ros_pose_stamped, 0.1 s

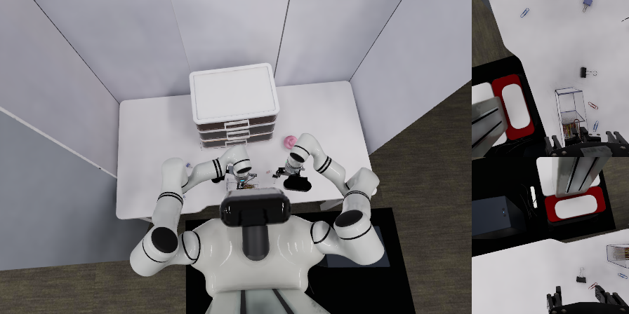R 266 -180 139, 0 -1 -100, 19 98 0, 58. L 255 13 104, 0 -1 -100, 97 -24 0, 9. Camera -20 41 1324, 31 -1 -95, -7 -100 -1
right_pose: {position: {x: 0.2656, y: -0.1802, z: 0.1390}, orientation: {x: 0.094, y: 0.996, z: -0.003, w: 0.000}}
right_gripper: {position: 0.0581}
left_pose: {position: {x: 0.2554, y: 0.0126, z: 0.1036}, orientation: {x: 0.787, y: 0.616, z: -0.002, w: 0.004}}
left_gripper: {position: 0.0093}

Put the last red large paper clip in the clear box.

right_pose: {position: {x: 0.2654, y: -0.1801, z: 0.1389}, orientation: {x: 0.093, y: 0.996, z: -0.002, w: 0.000}}
right_gripper: {position: 0.0584}
left_pose: {position: {x: 0.2480, y: -0.0171, z: 0.0968}, orientation: {x: 0.762, y: 0.647, z: 0.001, w: 0.005}}
left_gripper: {position: 0.0044}
